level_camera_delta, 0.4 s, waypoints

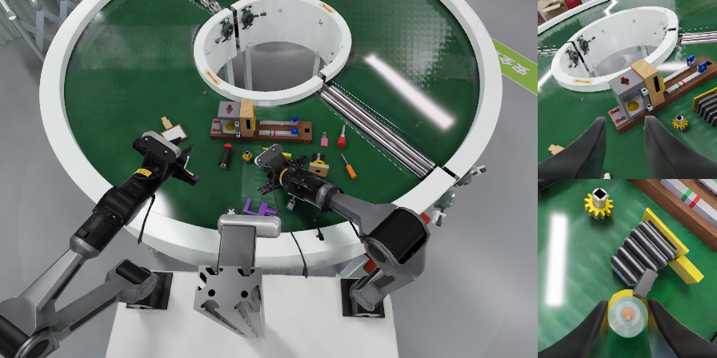R 29 832 470, -23 78 59, 78 -21 59, 28. L -202 645 434, 36 34 87, 84 28 -46, 28. Camera 921, 1 88 47, 100 -1 0

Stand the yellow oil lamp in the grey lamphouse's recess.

R489489507520466488472 L537534513507519523501
